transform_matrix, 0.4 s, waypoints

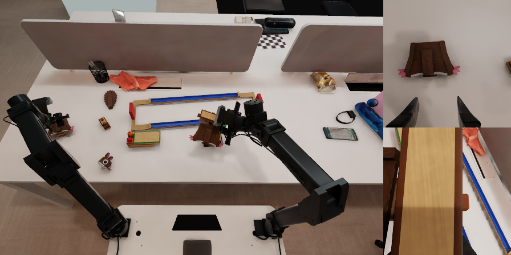R 373 -84 215, 46 66 -59, 88 -28 38, 31. L 402 635 141, 44 18 -88, 34 -94 -2, 43. Camera -93 41 915, 53 -2 -85, 0 -100 2
right matrix: -0.084 0.882 0.463 0.373 0.695 -0.281 0.661 -0.084 0.714 0.378 -0.590 0.215; gripper: 0.031
left matrix: 0.832 0.342 0.437 0.402 0.290 -0.939 0.182 0.635 0.473 -0.025 -0.881 0.141; gripper: 0.043

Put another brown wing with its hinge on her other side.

right matrix: -0.084 0.883 0.463 0.373 0.695 -0.281 0.662 -0.084 0.714 0.377 -0.590 0.215; gripper: 0.000
left matrix: 0.813 0.345 0.468 0.418 0.299 -0.939 0.172 0.675 0.499 0.000 -0.867 0.094; gripper: 0.044
